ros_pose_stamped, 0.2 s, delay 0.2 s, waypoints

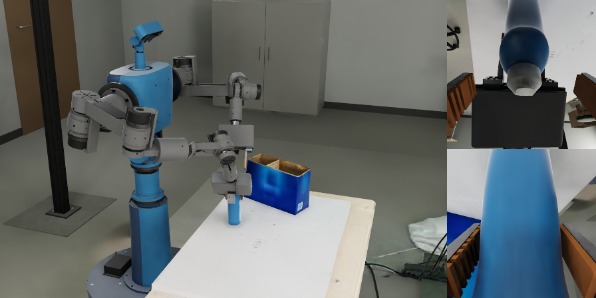R 406 -86 108, -13 63 -77, -98 -20 0, 47. L 391 -37 211, 16 -51 -85, 96 29 1, 68. Camera 943 -1677 908, -32 88 -34, 94 34 0
right_pose: {position: {x: 0.4055, y: -0.0858, z: 0.1078}, orientation: {x: -0.729, y: 0.593, z: 0.264, w: 0.216}}
right_gripper: {position: 0.0475}
left_pose: {position: {x: 0.3907, y: -0.0370, z: 0.2112}, orientation: {x: 0.575, y: 0.770, z: -0.164, w: 0.225}}
left_gripper: {position: 0.0680}

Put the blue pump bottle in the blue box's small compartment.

right_pose: {position: {x: 0.4037, y: -0.0859, z: 0.1057}, orientation: {x: -0.728, y: 0.595, z: 0.262, w: 0.218}}
right_gripper: {position: 0.0370}
left_pose: {position: {x: 0.3959, y: -0.0580, z: 0.1757}, orientation: {x: 0.572, y: 0.766, z: -0.173, w: 0.237}}
